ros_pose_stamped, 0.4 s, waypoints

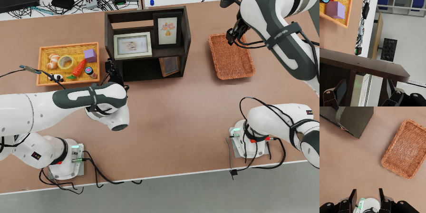R 308 -357 475, 0 0 -100, 51 -86 1, 43. L 362 174 296, 98 10 -20, 18 19 97, 75. Camera -145 -13 1113, 30 -2 -95, -11 -99 -1
right_pose: {position: {x: 0.3075, y: -0.3568, z: 0.4746}, orientation: {x: 0.965, y: 0.263, z: 0.002, w: 0.002}}
right_gripper: {position: 0.0432}
left_pose: {position: {x: 0.3624, y: 0.1741, z: 0.2965}, orientation: {x: 0.469, y: 0.615, z: 0.432, w: 0.464}}
left_gripper: {position: 0.0746}

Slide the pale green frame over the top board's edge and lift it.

right_gripper: {position: 0.0425}
left_pose: {position: {x: 0.3696, y: 0.1557, z: 0.2714}, orientation: {x: 0.530, y: 0.570, z: 0.437, w: 0.450}}
left_gripper: {position: 0.0744}
